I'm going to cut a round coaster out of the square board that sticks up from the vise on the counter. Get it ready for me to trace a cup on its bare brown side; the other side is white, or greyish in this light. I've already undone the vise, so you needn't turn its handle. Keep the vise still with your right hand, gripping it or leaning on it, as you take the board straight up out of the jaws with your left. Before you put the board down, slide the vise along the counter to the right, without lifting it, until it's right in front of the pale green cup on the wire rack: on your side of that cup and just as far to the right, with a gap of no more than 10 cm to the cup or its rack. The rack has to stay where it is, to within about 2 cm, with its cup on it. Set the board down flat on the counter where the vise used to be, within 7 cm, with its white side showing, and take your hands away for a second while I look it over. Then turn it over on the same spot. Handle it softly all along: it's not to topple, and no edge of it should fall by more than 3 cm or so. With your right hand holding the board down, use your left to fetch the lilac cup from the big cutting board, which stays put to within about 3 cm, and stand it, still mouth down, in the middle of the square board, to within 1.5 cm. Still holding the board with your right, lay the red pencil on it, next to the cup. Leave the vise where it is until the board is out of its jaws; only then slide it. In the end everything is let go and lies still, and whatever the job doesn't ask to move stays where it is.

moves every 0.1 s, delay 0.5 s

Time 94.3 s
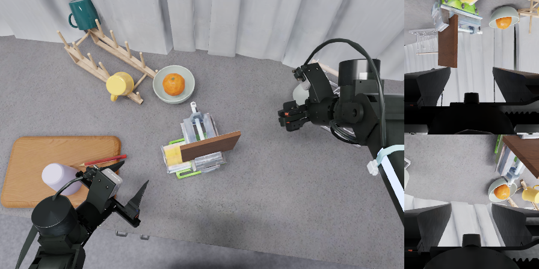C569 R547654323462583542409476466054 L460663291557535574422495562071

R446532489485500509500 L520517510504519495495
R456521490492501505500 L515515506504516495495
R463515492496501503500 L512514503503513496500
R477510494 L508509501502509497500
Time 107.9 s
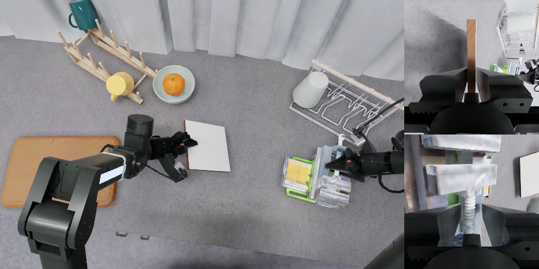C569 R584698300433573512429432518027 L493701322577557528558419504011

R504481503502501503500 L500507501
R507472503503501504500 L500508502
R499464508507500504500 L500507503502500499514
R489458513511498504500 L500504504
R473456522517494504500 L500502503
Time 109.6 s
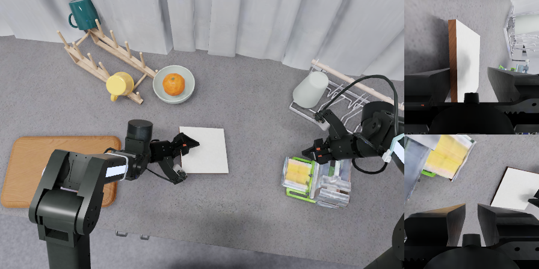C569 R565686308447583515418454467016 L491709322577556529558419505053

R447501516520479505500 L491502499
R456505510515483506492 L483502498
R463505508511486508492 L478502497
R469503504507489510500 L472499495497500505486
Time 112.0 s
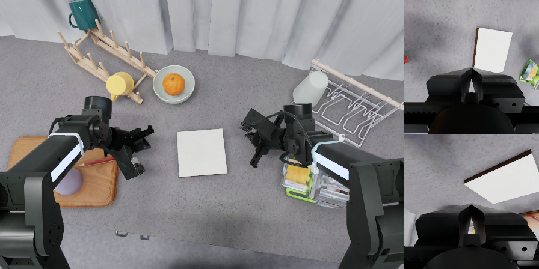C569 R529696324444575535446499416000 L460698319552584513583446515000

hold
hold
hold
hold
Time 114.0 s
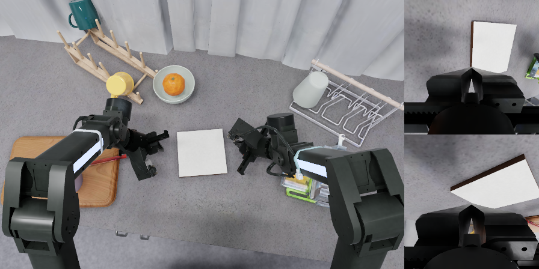C569 R520706322444575535446499416000 L469707319552585507585447508000

R502513504 L501514503
R502508504 L501510502
R503508501 L501507502
R504508498498502497500 L500506501
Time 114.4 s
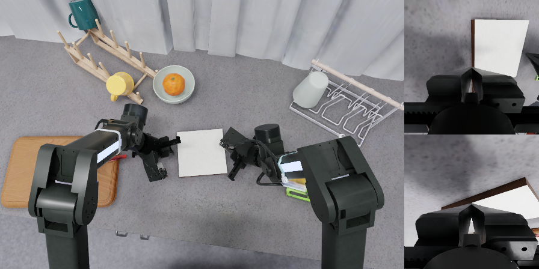C569 R517718321444574537444499417000 L475719319552585504585447504000

R505508497498502497500 L500506500
R505508497498502497500 L499506500
R505508497498502497500 L499506500
R505508497498502497500 L499506499
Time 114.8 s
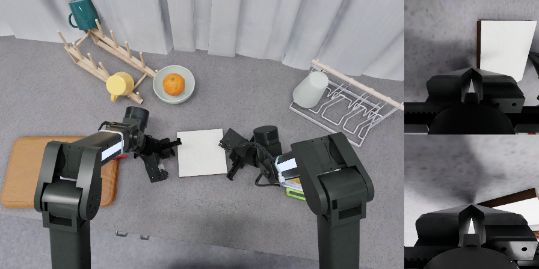C569 R516721323443572539444500417000 L475722320553585505585447504000

R505507497498502497500 L499506499
R505507497498502497500 L499506499
R505507497498502497500 L498505498
R505507497498502497500 L498505498
R505507497498502497500 L498506498
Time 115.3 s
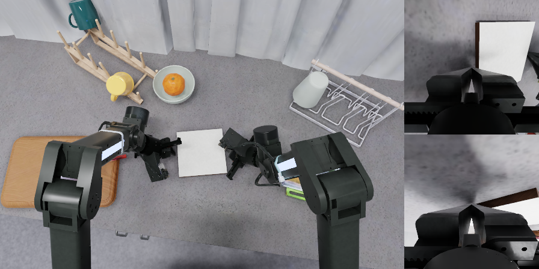C569 R516721323442572539444501417000 L475722320554584505584446503000

R505507497498502497500 L498505498
R505507497498502497500 L498505499
R505507497498502497500 L498505499
R505507497498502497500 L498505499
R505507497498502497500 L499502498
R505507497498502497500 L499498499
R505507497498502497500 L502498500
R505507497498502497500 L505497500
R505507497498502497500 L508497501499499500500
R505507497498502497500 L509496501
R505507497498502497500 L512495500500500497500
R505507497498502497500 L513493500500501496500
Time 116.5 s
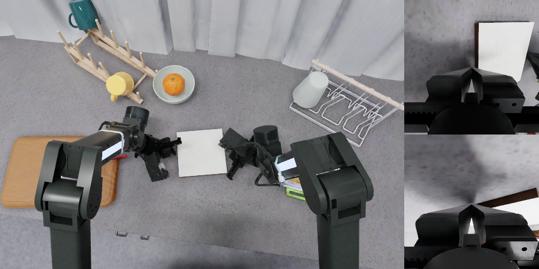C569 R516721323442572539444501417000 L475722321554584505584446503000

R505507497498502497500 L515492501501502495500
R505507497498502497500 L518490501501502494500
R505507497498502497500 L519488501502503492500
R505507497498502497500 L520486501502503491500
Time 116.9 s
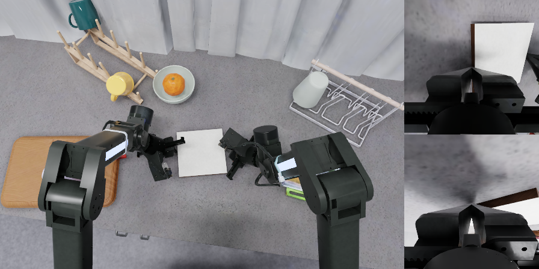C569 R516721323442572539444501417000 L477722321552585505585448504000

R504507497498502498500 L520479501502503488500
R504507496498502498500 L520472500502504485500
R504507496498502498500 L521463498501504481514
R504507496497501498500 L521457497501504478508
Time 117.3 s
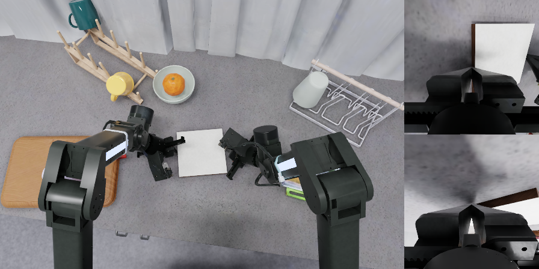C569 R516721323443572540444501417000 L477722321552585505585448505000

R503507495497501498500 L524456495501504475513
R502507495497501498500 L527457494500505474508
R502507494497501498500 L529460495500504475516
R502507494497501498500 L533461494500504475512
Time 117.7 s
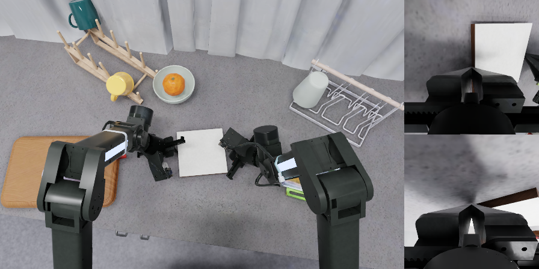C569 R516721323443571540443501418000 L477721321554584506584446505001

R501507493497500498500 L539462495500504475509
R499507492497499499500 L543463495500504475500
R497507491497498500500 L547464494500504474500
R495506489496498500500 L549466494500504475500
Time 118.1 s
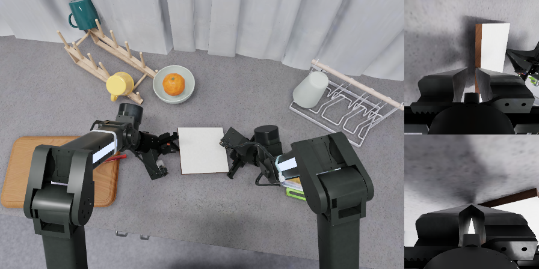C569 R517721324443572541443501418000 L478714321564577507576436505014

R493506488495497501500 L547472494500504479500
R492507487495497501500 L540484494499503486500
R492506487495497501500 L527495493497502492500
R492506487495497501500 L517501493496500495500
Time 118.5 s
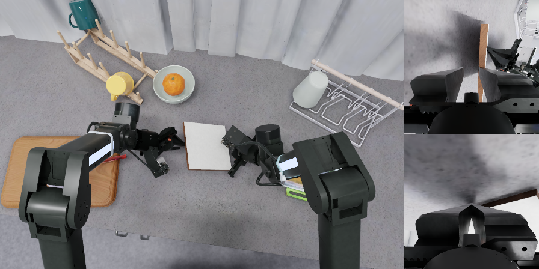C569 R519721325447572544440504420000 L483705322578562510561421507026

R492507487495497501500 L509502493496500498500
R492507487496496501500 L505499494496501499500
R492506487496496501500 L503494495497501499500
R492506487495497501500 L502489496499502499500
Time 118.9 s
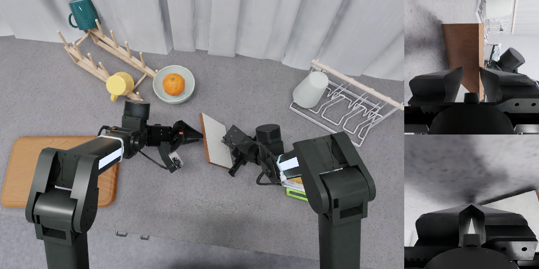C569 R519721326447573544440505421000 L498693323592539509539408500028

R492507487495497502500 L501489496
R493507487495497502500 L501489497
R495506487495497501500 L502490498
R495506487495497501500 L502491498
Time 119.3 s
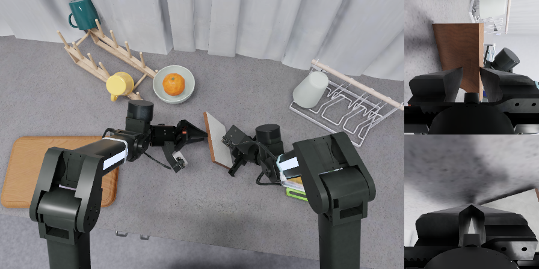C569 R519721326447573544440505420000 L500692323593535509536407500028

R495507487495497501500 L502491499501501497500
R495506488495498501500 L502491499501501497500
R496506488495498501500 L502492499
R496506488496498501500 L502493499
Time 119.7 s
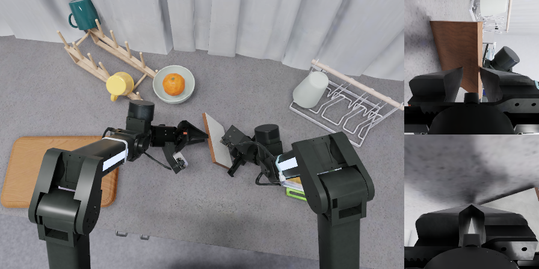C569 R518721326447572544440505420000 L500692322593536508537407501028

R497506489496498501500 L501495499
R497506489496498501500 L500497499
R498506490496498500500
R498506490496498500500
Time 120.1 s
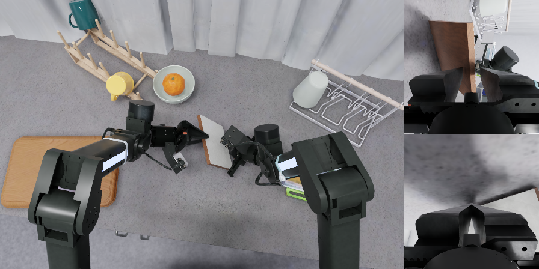C569 R518721326447572544440504420000 L500691322593536508536407501028

R498506490496499500500
R498506490495499500500
R498506491496499500500
R499506490496499500500
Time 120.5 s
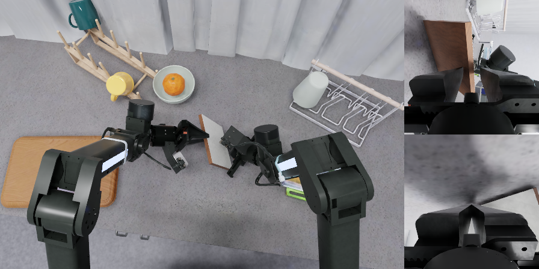C569 R518721325446572543441504419000 L501690322594534507534406500028

R499506490496499500500
R498506491496499500500
R499506491496499500500
R499506491496499500500
R499506491496499500500 L502502501499499506500
R499506490496499500500 L503503501498498511500
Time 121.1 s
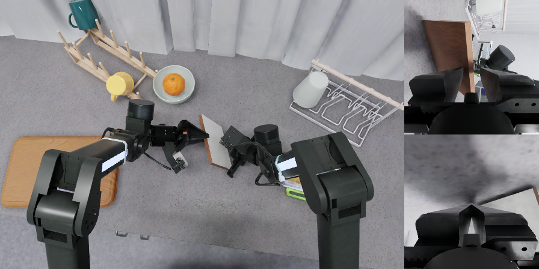C569 R517721325446572543441504419000 L501690322594534507534406500028

R499506491496499500500 L506507501497496522500
R499506491496499500500 L507511501497495531500
R499506491496499500500 L507514501496494537500
R499506491496499500500 L505517500495493539500
R499506491496499500500 L503517498494494536500
R499506491496499500500 L500517498494494532500
R499506491496499500500 L494517496495495522472
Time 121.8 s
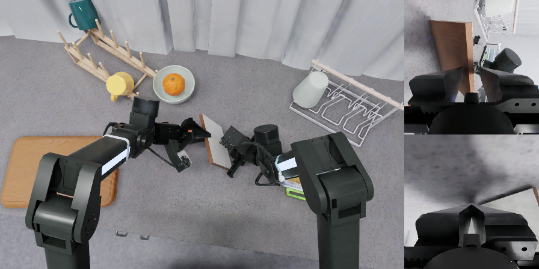C569 R517721325446572543441504419000 L502690322587549509549413504028

R499506491496499500500 L490514496497497513472
R499506491496499500500 L490509498498499506485
R499506491496499500500 L498506499500501502489
R499504491496499500500 L496502498500501501490
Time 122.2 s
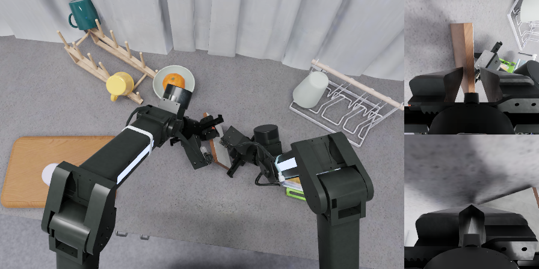C569 R517721325446572543441504419000 L506693323558581511580441511028

R499503491496499500500 L493499498500501501490
R501492486496499500500 L486492498499499501490
R504481482497499500500 L480484498499498500490
R510470480500500501500 L475478498496491497490
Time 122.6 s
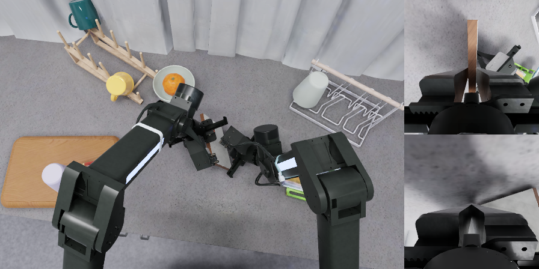C569 R517721325446572543441504419000 L503696322544589510588455516011

R513459486506501503500 L474476498493485494490
R514457488509501504500 L476477496486476491490
R514462486509501504500 L479479496482469489490
R512468488509501504500 L485483496476461487490
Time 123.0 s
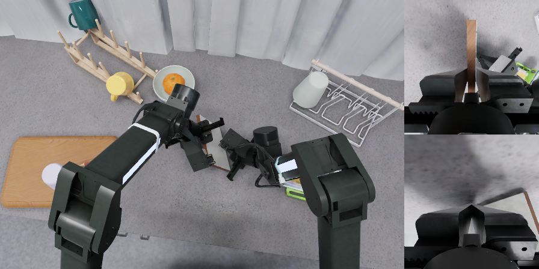C569 R517721322445573540442501418000 L501696322543590509588456517011

R510470493510500504500 L491487497472456485490
R507475503510500503500 L498492498468453483490
R504480510509500502500 L502495499467452482490
R502484514508501501500 L505495500465452482490
